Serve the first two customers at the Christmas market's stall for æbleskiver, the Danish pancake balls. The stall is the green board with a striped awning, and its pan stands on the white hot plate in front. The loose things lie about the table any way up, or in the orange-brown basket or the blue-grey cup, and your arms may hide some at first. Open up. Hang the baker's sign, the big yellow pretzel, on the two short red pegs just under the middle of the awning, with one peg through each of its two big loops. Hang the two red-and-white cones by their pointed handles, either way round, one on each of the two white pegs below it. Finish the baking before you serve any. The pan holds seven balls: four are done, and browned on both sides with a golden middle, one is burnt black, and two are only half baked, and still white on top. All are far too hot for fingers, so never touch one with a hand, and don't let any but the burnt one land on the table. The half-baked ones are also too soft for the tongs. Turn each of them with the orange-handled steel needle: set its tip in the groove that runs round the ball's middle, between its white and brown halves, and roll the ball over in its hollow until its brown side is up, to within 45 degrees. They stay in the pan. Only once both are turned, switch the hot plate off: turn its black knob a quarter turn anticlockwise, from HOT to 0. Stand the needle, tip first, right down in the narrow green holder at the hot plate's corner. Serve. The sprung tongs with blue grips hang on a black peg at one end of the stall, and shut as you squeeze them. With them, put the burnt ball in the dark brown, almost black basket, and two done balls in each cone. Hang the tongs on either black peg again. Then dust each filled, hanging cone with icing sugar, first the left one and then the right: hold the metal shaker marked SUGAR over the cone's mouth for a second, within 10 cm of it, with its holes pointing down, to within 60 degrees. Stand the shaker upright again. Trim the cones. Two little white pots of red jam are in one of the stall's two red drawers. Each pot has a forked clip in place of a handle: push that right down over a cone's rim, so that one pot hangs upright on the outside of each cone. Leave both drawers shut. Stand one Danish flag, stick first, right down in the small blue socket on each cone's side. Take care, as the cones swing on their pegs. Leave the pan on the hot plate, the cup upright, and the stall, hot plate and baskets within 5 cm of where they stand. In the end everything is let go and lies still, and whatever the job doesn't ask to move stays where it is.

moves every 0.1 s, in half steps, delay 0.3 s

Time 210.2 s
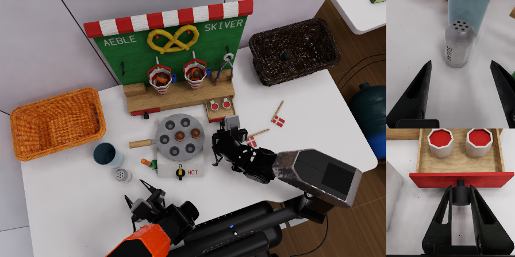C574 R527707315485549586599501517018 L451698257428525565567496574063

hold
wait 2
R503502499500500500516
R503502499500500500516
R500500500499500502510
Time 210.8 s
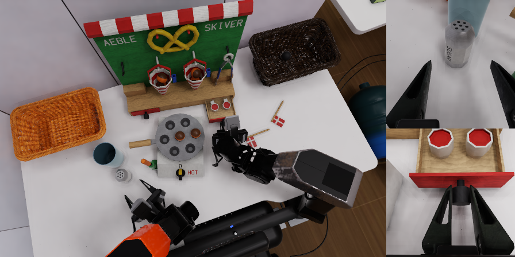C574 R527707314485550585598501517018 L451698257428525565567496574063

R495496502
R495494502
R495494502
R499482485
